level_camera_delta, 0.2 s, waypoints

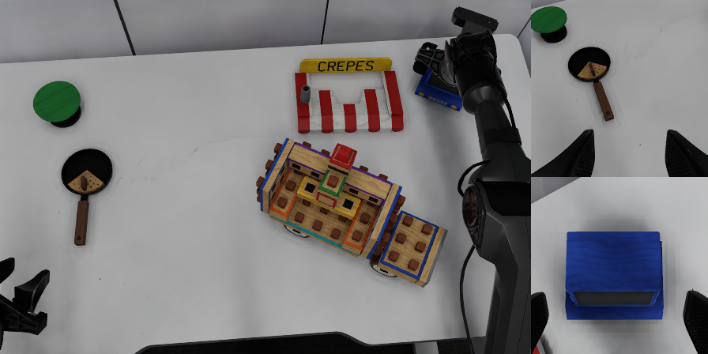R 343 859 585, 21 87 45, 90 1 -44, 90. L -321 733 181, 23 66 71, 95 0 -31, 46. Camera 940, 0 92 40, 100 0 0

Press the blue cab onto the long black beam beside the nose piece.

R499501501500500500499 L498502500499500499501
